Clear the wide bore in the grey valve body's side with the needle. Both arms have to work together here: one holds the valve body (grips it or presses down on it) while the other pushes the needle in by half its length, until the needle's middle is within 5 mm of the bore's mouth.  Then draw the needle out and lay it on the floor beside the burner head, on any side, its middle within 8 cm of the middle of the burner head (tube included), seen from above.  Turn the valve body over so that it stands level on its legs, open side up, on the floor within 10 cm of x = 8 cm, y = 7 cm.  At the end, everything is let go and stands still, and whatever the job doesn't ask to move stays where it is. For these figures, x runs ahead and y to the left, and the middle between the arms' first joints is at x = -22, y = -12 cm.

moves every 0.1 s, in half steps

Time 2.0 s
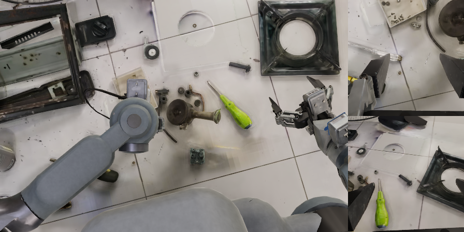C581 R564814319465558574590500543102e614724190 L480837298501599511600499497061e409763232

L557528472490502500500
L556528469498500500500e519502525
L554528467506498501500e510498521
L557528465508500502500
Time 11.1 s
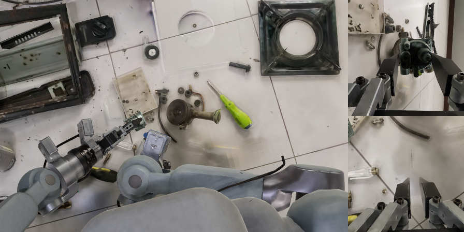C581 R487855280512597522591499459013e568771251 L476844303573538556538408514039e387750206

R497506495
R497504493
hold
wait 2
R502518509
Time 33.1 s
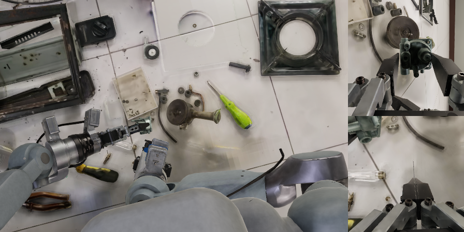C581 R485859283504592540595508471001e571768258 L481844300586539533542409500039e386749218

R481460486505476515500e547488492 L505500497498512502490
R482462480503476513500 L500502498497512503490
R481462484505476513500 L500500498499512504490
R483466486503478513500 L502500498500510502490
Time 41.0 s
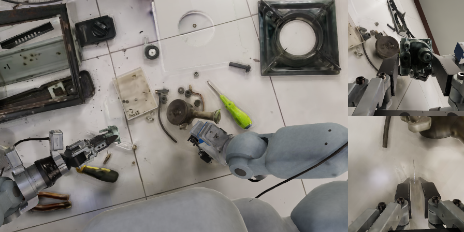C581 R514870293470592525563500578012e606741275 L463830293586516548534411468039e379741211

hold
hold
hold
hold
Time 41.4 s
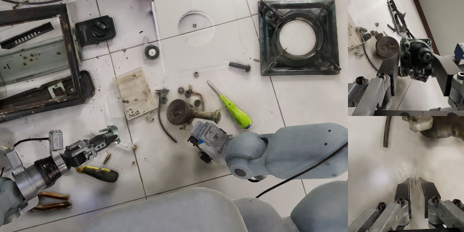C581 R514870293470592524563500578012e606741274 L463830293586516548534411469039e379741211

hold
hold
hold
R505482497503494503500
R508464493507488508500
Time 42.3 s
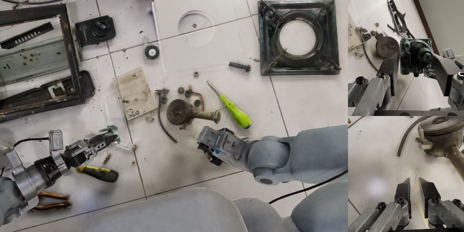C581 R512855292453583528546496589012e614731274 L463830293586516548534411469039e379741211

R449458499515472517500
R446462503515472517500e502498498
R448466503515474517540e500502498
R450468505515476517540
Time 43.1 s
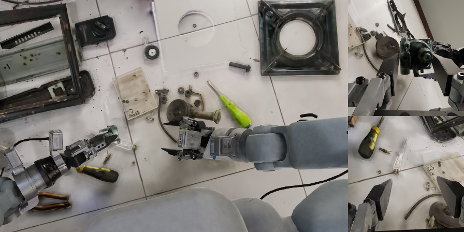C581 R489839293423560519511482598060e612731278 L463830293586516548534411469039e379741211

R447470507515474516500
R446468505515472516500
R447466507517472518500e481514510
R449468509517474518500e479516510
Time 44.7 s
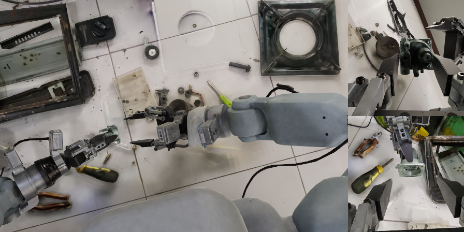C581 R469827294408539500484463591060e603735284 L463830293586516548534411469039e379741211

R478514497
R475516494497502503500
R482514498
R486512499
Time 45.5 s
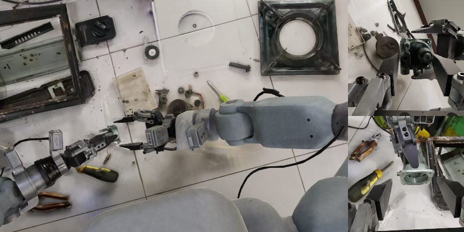C581 R462831293407538500485463592060e597741285 L463830293586516548534411469039e379741211

R489504504
R495502503500502502460
R499502504500502502460
R500500502500500500460
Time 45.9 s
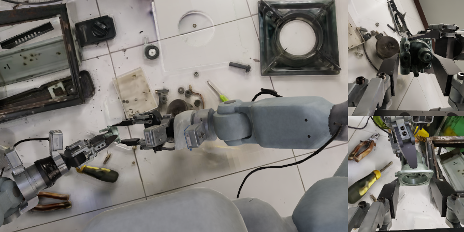C581 R461832293407537500486463592040e597741285 L463830293586516548534411469039e379741211

R498500500500500500461
R498500500500500500461
R500500500500500500461
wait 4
L500500500500500500522
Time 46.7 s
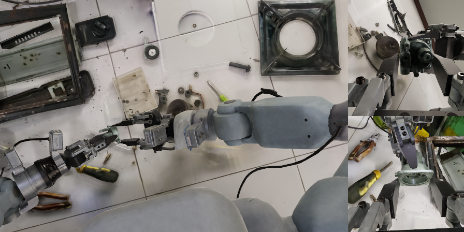C581 R461832293407537500486463592040e597741285 L463830293586516548534411469039e379741211

L500500500500500500522
L500500500500500500520
L500500500500500500507
hold
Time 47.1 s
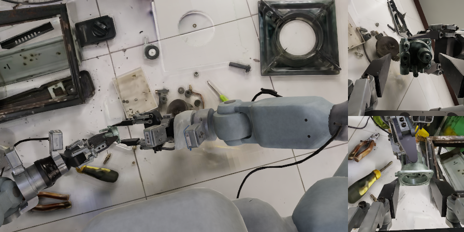C581 R461832293407537500486463592040e597741285 L463830293586516548534411469059e379741211

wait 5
L477492485
L451484469
L435486461
R496502499506498499490 L450470465
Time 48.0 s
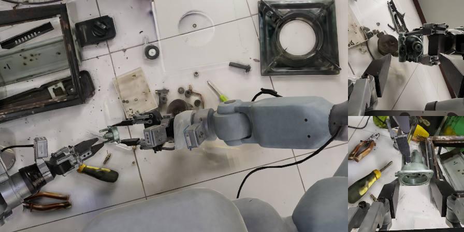C581 R461832293407538500485463591040e596741285 L453826287586516548534411468059e375735208

R494504499510494500490 L466452468
R494502501510494500490 L472440469
R493504503515492499490 L476440468
R491506502521490498490 L476438468
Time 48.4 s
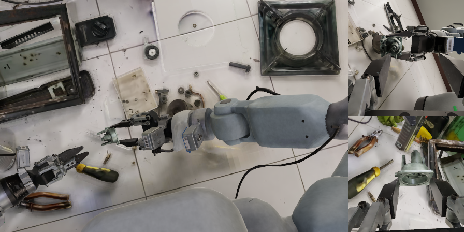C581 R460833293408538498479454586040e595742286 L447815281586516548534411468059e369725202

R489508502523488497490 L478436469
R493506503513492499490 L488462481
R489504504517490498490 L499488494e499494485
R487510501528484496490 L504498499e502504490
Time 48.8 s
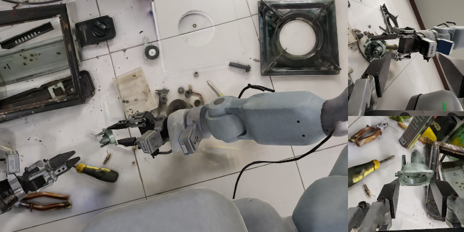C581 R458835292409541496471442576040e593742288 L444808278586516548534411468059e367718198

R482508500533480497490 L503500497
R484510501533480499490 L503502497
R485510501531482499490e484506507 L502502498
R485512501531482497490e485504505
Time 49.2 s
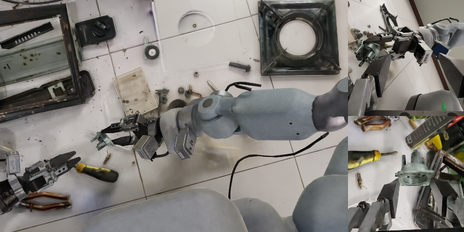C581 R455837291410544492460427555040e589742290 L444808278586515548534411468059e367718198

R483510502533482497490
R484510501533480497490
R484510501531480497490
R484510501531482497490
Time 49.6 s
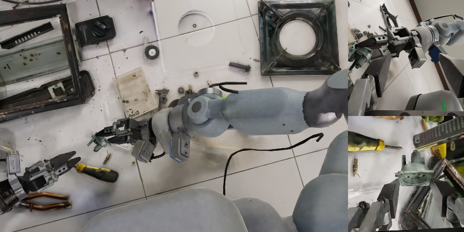C581 R452839291413548491451418529040e585742293 L444809278586516548534411468059e367718198

R484510501533482497490
R484510499533480497490
R482508498531480497490
R484510501531480497490
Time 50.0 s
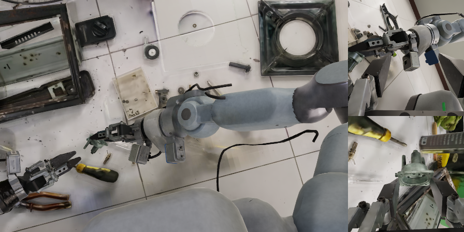C581 R449842290416553490447415501040e580742296 L444809278586516548534411468059e367718198

R486510499533480497490
R486512499533480497490e480502508
R484512499531480497490e480502506
R484510499531482497490
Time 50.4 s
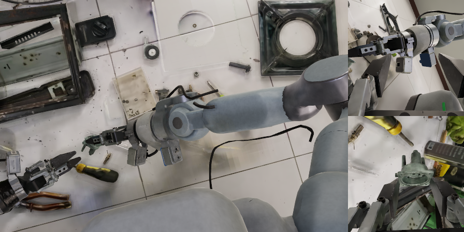C581 R446844290418557491447420473040e575742298 L444809278586516548534411468059e367718198

R484510499533480497490
R484510497533480497490
R484510499533480497490
R486512499531480497490
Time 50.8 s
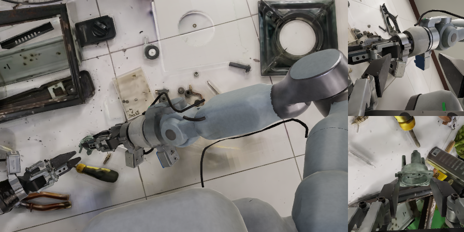C581 R442847290421561494451431447040e569741301 L444809278586516548534411468059e367718198

R484512499531480497490
R486512499533480497490
R486512499533480497490
R486512499532480495490
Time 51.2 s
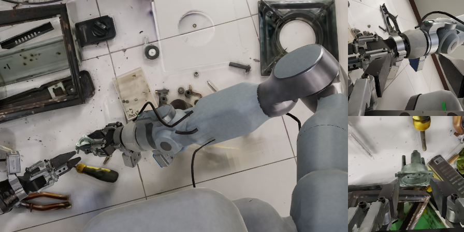C581 R439849289423564497459448425040e563740303 L444809278586516548534411468059e367718198

R484510501532480495490
R484510501533480497490e475504501
R486512499533480497490e478508497
R489514496531482497490
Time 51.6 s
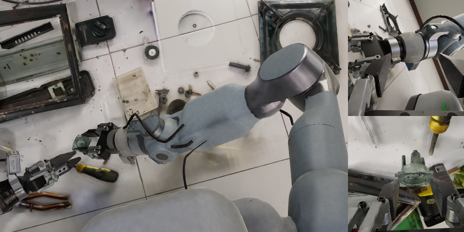C581 R436851289425566502469467411040e557741304 L444809278586516548534411468059e367718198

R485512495531480497490
R486512499531480497490
R487516501531480497490e479510493
R492520500529482496490e485516486
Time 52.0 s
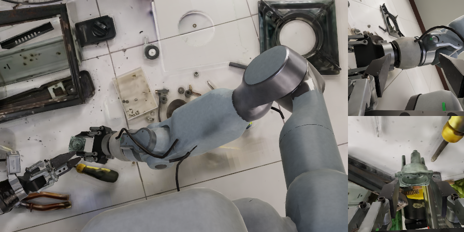C581 R433854289426567507484493402040e551742303 L444809278586516548534411468059e367718198

R496526499515492497490
R498524500
R502522500
R502518498e511522480
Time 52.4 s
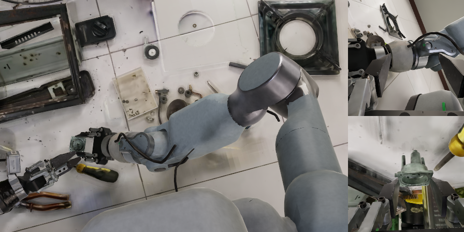C581 R433858289426567508486497401040e549744301 L444809278586516548534411468059e367718198

R498516498e515524479
R502512500
R502512502
R502514500
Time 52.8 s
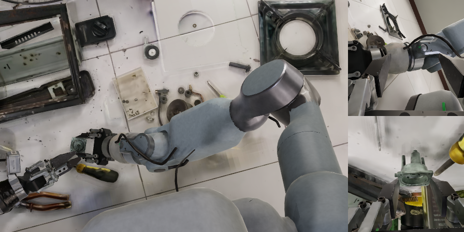C581 R433861289426567508486497401040e550748298 L444809278586516548534411468059e367718198

R500510498
R498504498e509512488
Re510510490
hold
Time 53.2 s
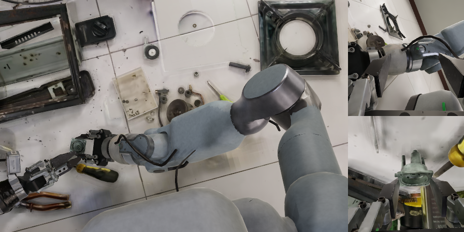C581 R432862288426567508486497401040e551749297 L444809278586516548534411468059e367718198

hold
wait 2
R502500500500500500521
R502500500500500500521
R502500500500500500519
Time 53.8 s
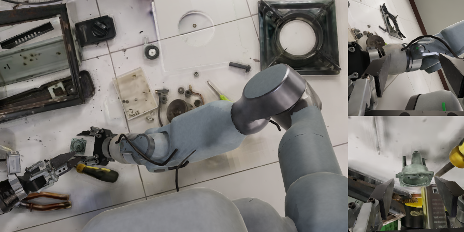C581 R433862289426567508486497401055e551749297 L444809278586516548534411468059e367718198

R500500500500500500506
hold
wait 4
R504494499
R511486498
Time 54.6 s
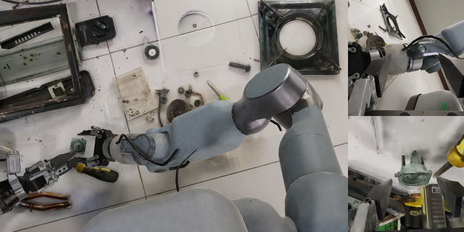C581 R433861288426567508486496401060e553749297 L444809278586516548534411468059e367718198

R521474498
R527468498
R539448492e561478511
R547430490e575470514
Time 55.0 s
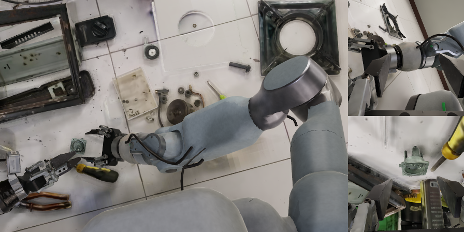C581 R441854288427568508486497401060e561745300 L444809278586516548534411468059e367718198

R547418490
R541414489
R523448489
R504482491
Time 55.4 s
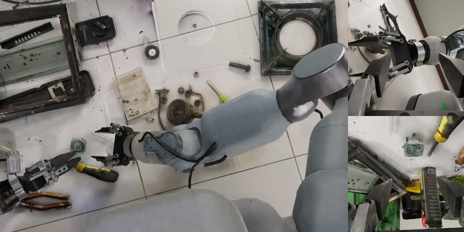C581 R448841287426567508486497401060e572738302 L444809278586516548534411468059e367718198

R499500496
hold
hold
hold
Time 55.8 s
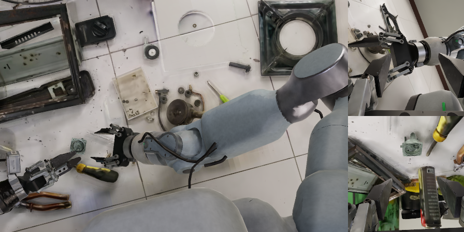C581 R447841287426567508486497401060e572738302 L444809278586516548534411468059e367718198

hold
hold
hold
hold
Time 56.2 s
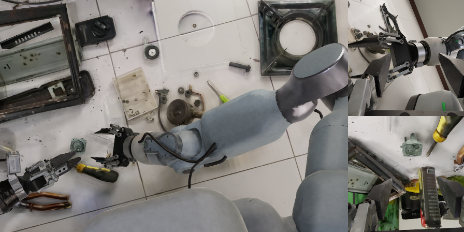C581 R447841287426567508486497401060e572738302 L444809278586516548534411468059e367718198

hold
hold
hold
hold
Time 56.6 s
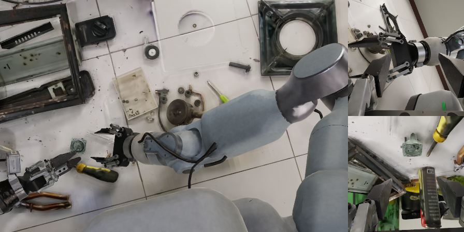C581 R447841287426567508486497401060e572738302 L444809278586516548534411468059e367718198

done
